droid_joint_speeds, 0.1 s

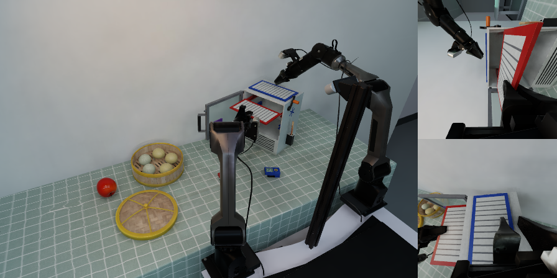R joints -3 107 -109 23 59 -24, 502 -242 304, 63 32 -71, 35 -93 -11, 31. L joints -27 115 -65 43 -57 62, 424 -46 222, 49 -87 3, 2 -2 -100, 5. Camera -441 580 841, 73 -37 -58, -45 -89 0

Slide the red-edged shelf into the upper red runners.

[0.00, 0.00, 0.00, 0.00, 0.00, 0.00, 0.68, 0.00, 0.00, 0.01, 0.00, 0.01, -0.02, 1.00]
